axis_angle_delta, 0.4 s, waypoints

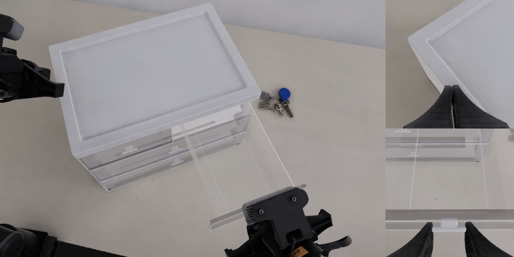R 134 -136 178, 54 34 -77, 54 -84 0, 28. L 266 263 282, 64 -7 -77, -10 -99 1, 0. Camera 12 -49 708, 44 9 -89, 21 -98 0

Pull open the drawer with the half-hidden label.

right position: -0.7 -0.9 -0.1; rotation: 0.08 -1.00 -0.01 0.9; gripper: 1.7
left position: 0.0 0.0 0.0; rotation: 0.30 -0.16 0.94 0.3
